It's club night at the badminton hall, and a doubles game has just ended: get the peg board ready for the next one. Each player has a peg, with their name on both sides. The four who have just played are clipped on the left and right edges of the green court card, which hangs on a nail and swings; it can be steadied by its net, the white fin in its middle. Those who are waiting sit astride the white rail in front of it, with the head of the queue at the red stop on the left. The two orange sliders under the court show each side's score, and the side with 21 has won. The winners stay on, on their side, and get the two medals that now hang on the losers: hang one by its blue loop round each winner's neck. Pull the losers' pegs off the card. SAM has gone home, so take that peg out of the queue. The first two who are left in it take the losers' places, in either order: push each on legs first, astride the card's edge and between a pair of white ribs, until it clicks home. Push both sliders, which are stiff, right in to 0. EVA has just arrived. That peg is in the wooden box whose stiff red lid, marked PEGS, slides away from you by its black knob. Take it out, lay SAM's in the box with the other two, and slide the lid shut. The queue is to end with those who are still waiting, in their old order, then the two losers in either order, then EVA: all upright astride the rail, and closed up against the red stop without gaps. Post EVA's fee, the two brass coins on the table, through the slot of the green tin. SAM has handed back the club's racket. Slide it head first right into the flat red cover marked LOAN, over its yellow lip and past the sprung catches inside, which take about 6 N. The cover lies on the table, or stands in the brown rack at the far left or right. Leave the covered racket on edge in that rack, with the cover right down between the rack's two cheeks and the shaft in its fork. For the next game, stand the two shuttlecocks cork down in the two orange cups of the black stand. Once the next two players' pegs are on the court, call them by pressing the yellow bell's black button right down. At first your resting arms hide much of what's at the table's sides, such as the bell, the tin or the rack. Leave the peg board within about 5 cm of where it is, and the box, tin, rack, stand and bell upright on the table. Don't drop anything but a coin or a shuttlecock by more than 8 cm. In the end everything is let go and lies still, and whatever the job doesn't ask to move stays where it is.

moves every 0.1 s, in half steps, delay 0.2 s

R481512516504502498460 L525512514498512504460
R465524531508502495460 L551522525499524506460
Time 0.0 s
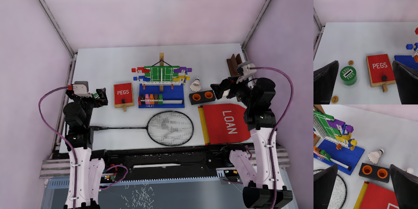C562 R564670366455520587589510544082 L427675363502505600600497498082

R456532542511504493460 L566530536497530508460
R450540547509504493460 L576534539497536510460
R452534547512506495460 L576528537501536510460
R446532543512502497471 L578524535503538510470
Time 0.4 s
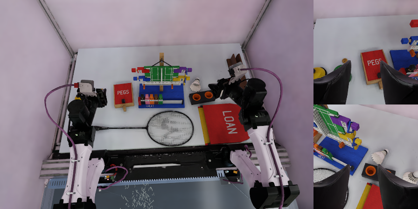C562 R555678370452523585588507548018 L435683368515513598599498485019

R463516534512504499495 L561508525507528507493
R463516534512502501500 L561508525507530507500
R457516532512502501500 L563510526505530508500
R441526534512496499500 L573520531503536508500
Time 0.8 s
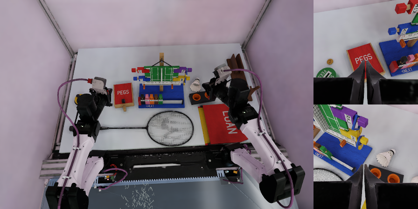C562 R548686374451526583587505549000 L443690372526520595596499474000

R452520527510498501500 L561508525505530506500
R454522528508498499500 L561512527505530506500
R452520529510498501500 L561508527506530503500
R438528530510496499500 L571502532508534503500
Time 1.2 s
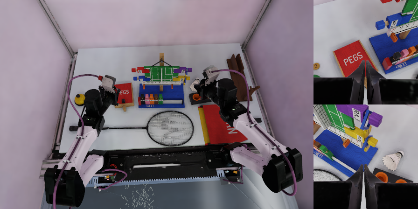C562 R540693377449529581585504552000 L451699375537528589592499462000

R450526525508496499500 L561496527508528503500
R454528524506498499500 L559492533508526503500
R456520526508498501500 L558478539514524501500
R452524525508496501500 L559474547514524501500
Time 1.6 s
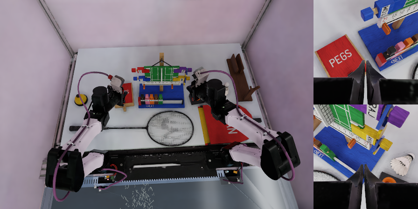C562 R532701379447532578583502556000 L458708377546535581587498451000

R454524522506496499500 L554476543514522499500
R470502519508498503500 L541464534516516499500
R478492520510500503500 L537460533518514496500
R480486524511502505500 L533460533518510496500
